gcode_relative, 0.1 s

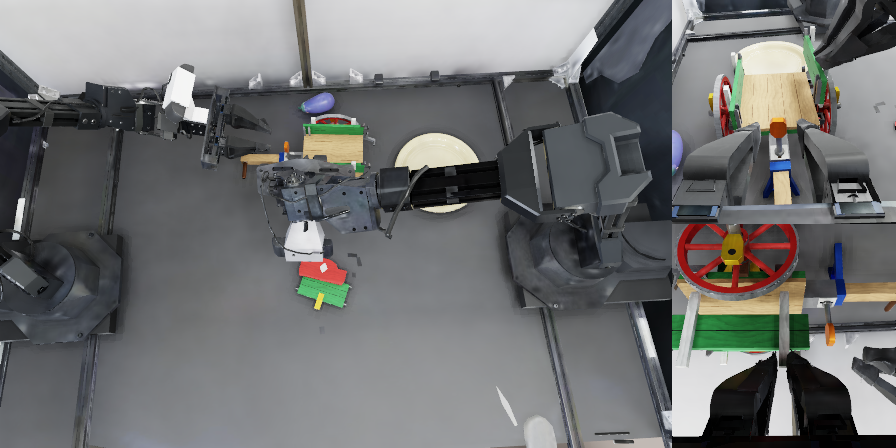R 162 -1 151, 62 -4 -79, 7 100 0, 7. L 226 79 138, -14 -97 -22, -99 14 0, 29. Camera -162 -30 810, 31 -1 -95, -6 -100 -1

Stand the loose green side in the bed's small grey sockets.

T1 G91 G1 X-0.4 Y0.0 Z-1.0 A0.0 B0.0 C0.0 S0.0
T2 G91 G1 X0.0 Y0.0 Z0.0 A0.0 B0.0 C0.0 S29.9
